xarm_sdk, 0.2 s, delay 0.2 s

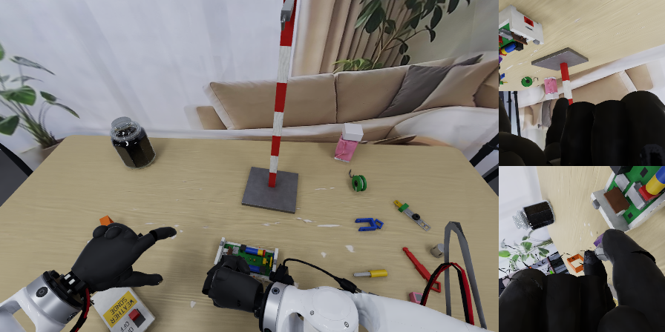R 337 44 94, 47 22 -86, -21 -91 -35, 13, tips 15 -138 198, 21 -149 187, -4 -128 129, 4 -129 100, 23 -132 101. L 345 183 160, 16 -56 -81, 92 -22 33, 67, tips -40 116 201, -23 200 197, -21 139 96, -6 135 87, 10 128 81. Camera 161 -12 621, 68 1 -74, 0 -100 -1
right.set_servo_cartesian([337.1, 44.4, 93.9, -157.8, -22.5, -21.6])
right.set_gripper_position(117)
right.move_thumb(14.8, -138.0, 197.6)
right.move_index(20.7, -148.7, 186.8)
right.move_middle(-4.1, -128.2, 128.6)
right.move_ring(4.4, -128.6, 100.2)
right.move_little(23.4, -131.8, 101.2)
left.set_servo_cartesian([344.9, 183.4, 160.2, 157.7, 28.6, 65.7])
left.set_gripper_position(603)
left.move_thumb(-40.4, 115.6, 200.8)
left.move_index(-23.2, 199.9, 196.8)
left.move_middle(-20.7, 138.6, 96.1)
left.move_ring(-5.9, 135.0, 86.8)
left.move_little(10.4, 127.8, 80.7)

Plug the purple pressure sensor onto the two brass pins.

right.set_servo_cartesian([345.7, 33.8, 97.4, -155.6, -17.8, -39.2])
right.set_gripper_position(0)
right.move_thumb(14.7, -137.9, 197.7)
right.move_index(20.7, -148.8, 186.9)
left.set_servo_cartesian([345.3, 171.6, 150.1, 155.1, 30.0, 63.7])
left.set_gripper_position(631)
left.move_thumb(-40.2, 115.8, 200.8)
left.move_index(-23.0, 199.7, 196.8)
